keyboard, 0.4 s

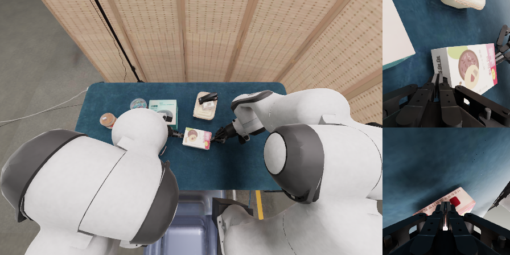R 121 790 233, -73 64 -23, -15 -48 -86, 2. L -60 794 263, 67 74 6, 70 -60 -38, 1. Camera 833, 0 93 37, 100 0 0

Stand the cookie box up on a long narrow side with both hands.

R> d2 r9 s6 i10 q5 j1 x1 L> a1 r8 s8 i9 e9 l5 x1
